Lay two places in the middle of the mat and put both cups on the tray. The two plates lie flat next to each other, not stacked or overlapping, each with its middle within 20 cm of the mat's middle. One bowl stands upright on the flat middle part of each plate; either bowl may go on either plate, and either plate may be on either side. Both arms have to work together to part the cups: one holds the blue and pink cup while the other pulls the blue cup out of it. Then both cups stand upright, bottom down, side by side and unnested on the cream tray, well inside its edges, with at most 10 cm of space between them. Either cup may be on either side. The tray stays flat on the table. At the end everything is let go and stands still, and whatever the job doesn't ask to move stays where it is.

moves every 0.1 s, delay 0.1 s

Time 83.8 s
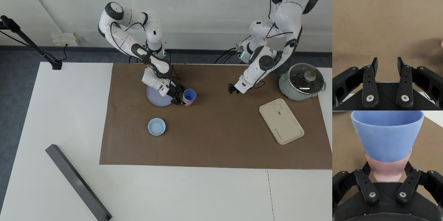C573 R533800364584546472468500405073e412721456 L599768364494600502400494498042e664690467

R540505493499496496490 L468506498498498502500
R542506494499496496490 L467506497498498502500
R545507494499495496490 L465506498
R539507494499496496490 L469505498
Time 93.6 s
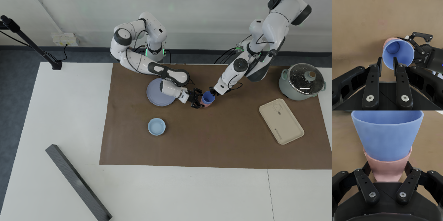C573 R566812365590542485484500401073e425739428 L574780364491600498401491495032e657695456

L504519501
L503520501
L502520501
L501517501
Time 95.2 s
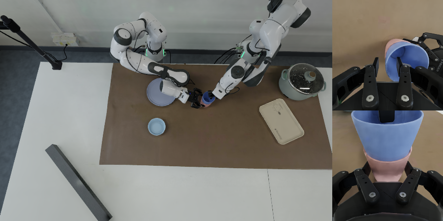C573 R566812365590542485484501401073e425738428 L575794365490600499401490494038e657696453

L502501499500501500462
L501501499500501500463
L501501500500501500478
L501501500500501500493
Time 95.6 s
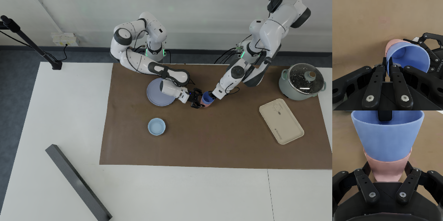C573 R566812365589542485484501401073e425738428 L575794364490600499401490494006e657696453

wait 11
L500496500
L500492500
L500488500
L500485500
L500481500
L500477500
L500473500
L500470500
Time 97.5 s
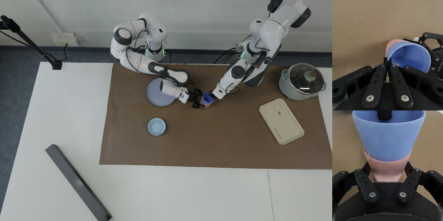C573 R566812365589542485484501401073e425738428 L576793364490600499401490495004e657696453

L499469501
L499469502
L498470502
L498470503
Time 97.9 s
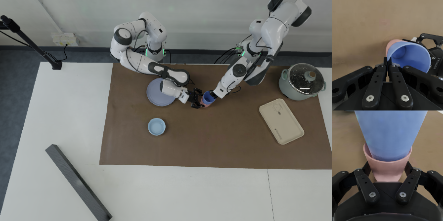C573 R566812365589542485484501401073e425738428 L576788364491600498401491495004e658695454

L498471504
L497471504
L497471505
L497471505
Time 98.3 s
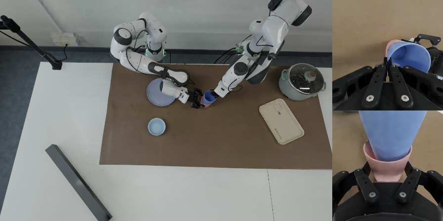C573 R566812365589542486484501401073e425738428 L576784363491600498401491494004e658695455

L497471506
L497471507
L497471507
L497472508
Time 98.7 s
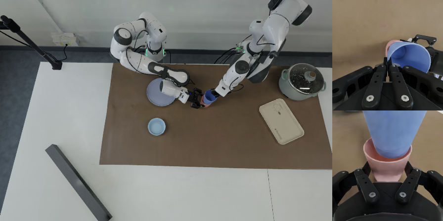C573 R566812365589542486484501401073e425738428 L576780362491600497401491494004e658695456

L497472508
L496472509
L496476509
L496480509
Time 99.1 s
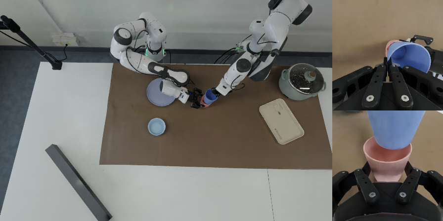C573 R566812365589542486484501401073e425738428 L576777362491600497401491494004e658694456

L496483510
L496485510
L496487508
L498491505
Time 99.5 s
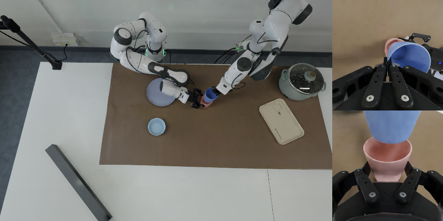C573 R566812365589542486484500401073e425738428 L576774363491600499401491494004e658694457

L499496503
hold
hold
hold
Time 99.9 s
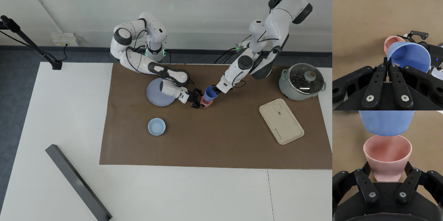C573 R565812365589542486484500401073e425738428 L575772365490600499401490495004e658694457

hold
hold
hold
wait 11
R500500500500500499515 L513501495
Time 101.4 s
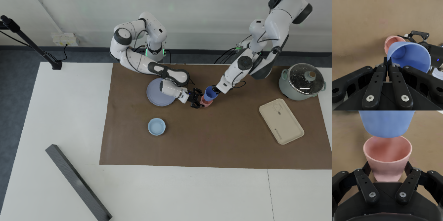C573 R565812365589542486484500401073e425738428 L575772365491600500401491495004e658694457

R500499500500500499515 L528503490
R499499500500500499515 L537504487
R499499499500500499510 L545504486
R498497496 L548503488
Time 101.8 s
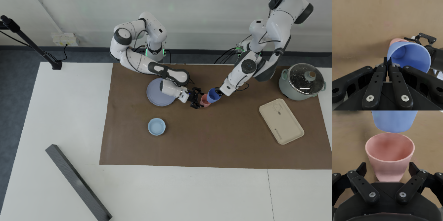C573 R566813366589543486485501401087e425738428 L583774361491600501401491495004e660694457

R497496495 L546501490
R485487496 L545501492
R473480499 L544501492
R463472503 L543502492
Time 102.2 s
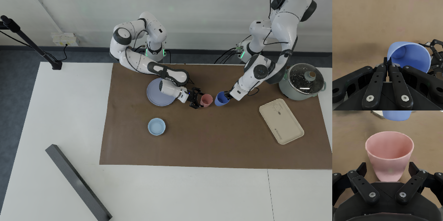C573 R564812366590542486484501401087e423737429 L595776357491600501401491495004e662693458

R468477504 L531500495
R468480508503502503460 L533501494
R471484510506504505460 L536501493
R473485511508505505460 L539502492
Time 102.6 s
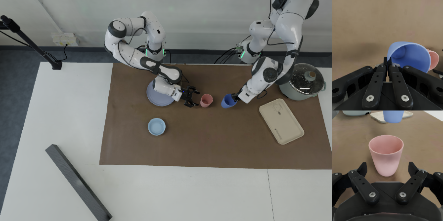C573 R553805367590540484482502402070e417732439 L607777353491600501401491495004e665692460

R477490512511507506460 L544502490
R481495511514509507469 L545502490
R485499510515509507481 L543502490
R488501510515510508495 L543502490
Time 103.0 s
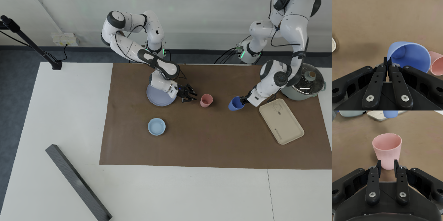C573 R546802370587545482474512404025e416723447 L621779349491600501401491495004e667692460

R489502509516510508500 L543503490
R490502508515510508500 L542502491
R489502507515511507500 L542503490
R489502507515511507500 L543503489
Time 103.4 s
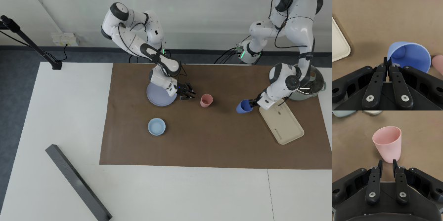C573 R544803373583553481464523410025e421714452 L634781345491600501401491495004e669692459

R490501507515511507500 L541503489
R489501507515511507500 L541504488
R489501507515511507500 L541505486
R489502506515511507500 L539506485
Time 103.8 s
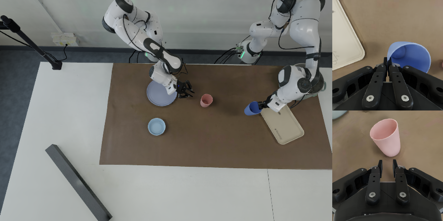C573 R541803375578559481454534418025e427706458 L648782342491600501401491494004e671692458

R490503506515511507500 L539507484
R490503506515511508500 L540507482
R491503506515511508500 L538506481
R490503506515511508500 L539505479
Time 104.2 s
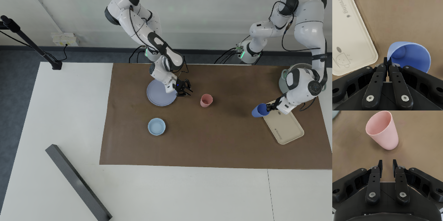C573 R538804378573566482444542429025e435699465 L661784340491600500401491494004e674693457

R490504506515512508500 L540504477
R491505506515511507500 L539504476
R491505506515511507500 L540504476
R491505506515511507500 L541504476
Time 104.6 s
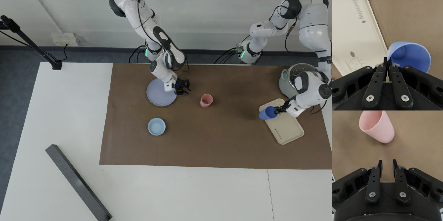C573 R535805381568572484435549442025e444693471 L674786335491600500401491494004e676694453

R491504506514510507500 L540504477
R491503506515510507500 L541504477
R491503506515510507500 L542504477
R492503506514510507500 L540504478
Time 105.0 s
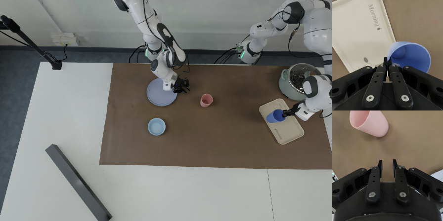C573 R532805383562577488427553457025e449690476 L687788331491600499401491494004e680696448

R492503506514511507500 L542504479
R492504506515511507500 L542504479
R492504506515510506500 L541503480
R492506506515510507500 L542506480
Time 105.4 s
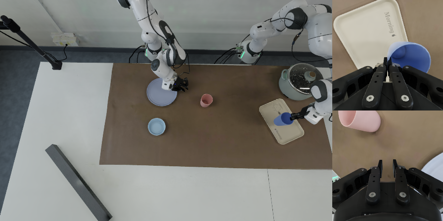C573 R529806386558581493420554472025e452689479 L700790326491600499401491494004e683700443

R492507505514510507500 L541508480
R493507503514510507500 L538510481
R496505500510507506500 L526507484
R497510497507505505500 L515512488
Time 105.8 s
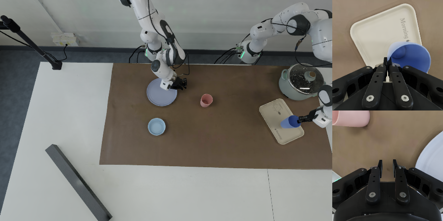C573 R527809390554584499416553487025e454689480 L712794323491600499401491494004e687704438

R499514495505503504500 L507514491
R500516495505503504500 L504515494
R501516494504503503500 L504514494
R503514493503502502500 L504512493
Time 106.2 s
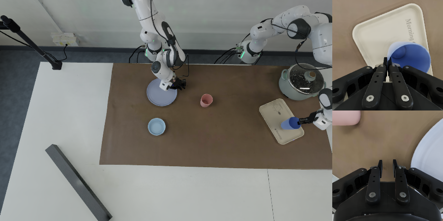C573 R525812390552586501415552491025e457688479 L713798322491600501401491495004e688706435

R505511493502501502500 L505511493
R505509492 L505510493
R505507491501500501500 L505509494
R505507490 L504509494
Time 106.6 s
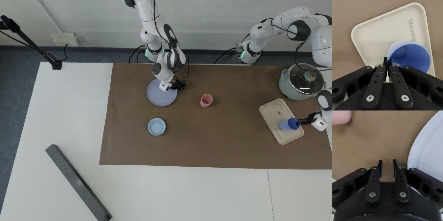C573 R524817391550586502414550495025e461688477 L713802321491600501401491495004e689707434

R505506490 L504508495
R505503490 L504507495
R506501490 L504507495
R507499490 L504507495
